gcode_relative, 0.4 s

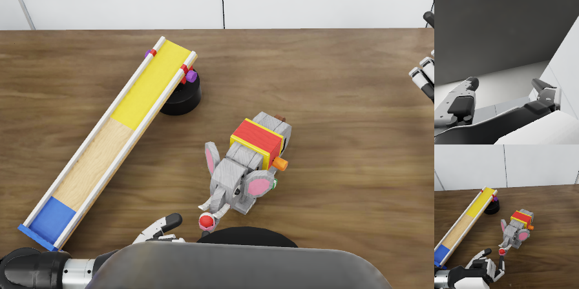R 525 -268 259, 21 59 78, 97 -3 -24, 83, tips -5 87 187, -4 188 181, -14 122 115, -33 124 111, -52 127 109. L 317 77 112, 83 -52 -18, -53 -85 0, 34, tips 10 115 181, 8 168 177, 17 123 114, 36 124 110, 55 127 108. Camera -5 -6 864, 52 5 -85, 0 -100 -6

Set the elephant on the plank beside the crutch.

T1 G91 G1 X-13.5 Y25.5 Z-22.0 A-0.4 B9.9 C3.0 S105.0
T1 M100 (thumb) 0.4 -9.2 -1.0
T1 M100 (index) 0.4 6.4 -0.7
T2 G91 G1 X11.5 Y49.4 Z29.0 A0.4 B0.0 C5.5 S42.5
